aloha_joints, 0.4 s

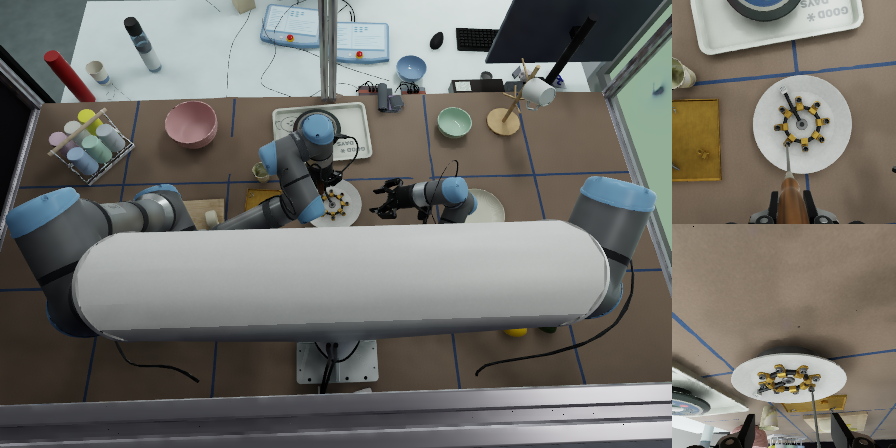R joints 35 -74 92 -15 112 191, 436 -145 142, 21 73 -65, -96 27 0, 69. L joints -36 -146 -102 -62 -114 -57, 435 35 265, 0 0 -100, -10 -99 0, 25. Camera -165 23 1438, 37 -2 -93, -4 -100 1
[-0.629, -2.551, -1.787, -1.083, -1.992, -1.003, 0.28, 0.606, -1.288, 1.601, -0.267, 1.950, 3.337, 0.79]

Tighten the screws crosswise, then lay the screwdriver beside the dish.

[-0.625, -2.546, -1.783, -1.092, -1.990, -1.006, 0.00, 0.606, -1.288, 1.601, -0.267, 1.950, 3.337, 0.79]
